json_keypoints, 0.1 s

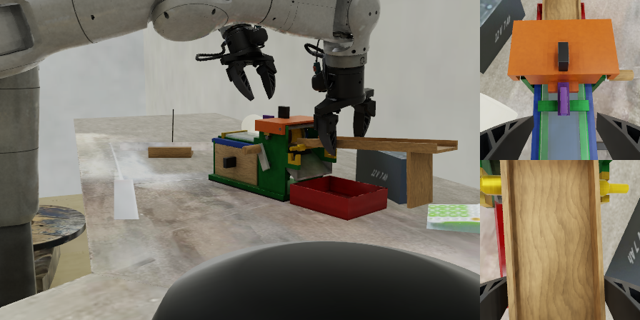R 615 -220 133, 15 18 -97, 95 25 20, 70. L 537 26 213, 15 -48 -86, -95 -30 0, 64. Camera 49 -1060 294, 37 91 -19, 93 -37 0
{"right": {"points": [596.5, -242.0, 249.5, 572.1, -231.4, 124.2, 657.3, -208.6, 141.8]}, "left": {"points": [518.3, 83.6, 317.0, 496.5, 13.3, 213.3, 576.8, 38.4, 213.5]}}

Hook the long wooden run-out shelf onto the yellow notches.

{"right": {"points": [595.7, -242.4, 247.6, 577.3, -228.7, 123.8, 649.9, -209.9, 138.6]}, "left": {"points": [518.4, 83.6, 316.8, 496.0, 13.3, 213.1, 577.2, 38.7, 213.3]}}
